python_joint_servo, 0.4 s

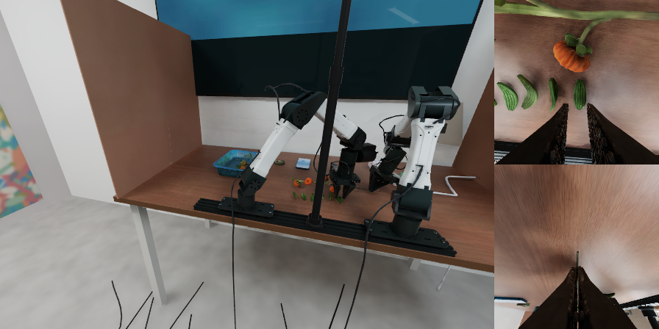R joints -9 109 63 -50 -18 74, 302 -245 21, -4 31 -95, -99 -11 0, 1. L joints -61 123 89 -56 0 -69, 191 -97 30, -2 1 -100, 13 -99 -1, 28. Camera -597 77 459, 89 25 -38, 27 -96 0
right.servo_j([-0.152, 1.903, 1.104, -0.867, -0.313, 1.285])
right.gripper.move(0.001)
left.servo_j([-1.070, 2.154, 1.545, -0.983, 0.008, -1.199])
left.gripper.move(0.028)

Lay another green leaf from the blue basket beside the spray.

right.gripper.move(0.000)
left.servo_j([-1.070, 2.138, 1.572, -1.018, 0.002, -1.200])
left.gripper.move(0.027)
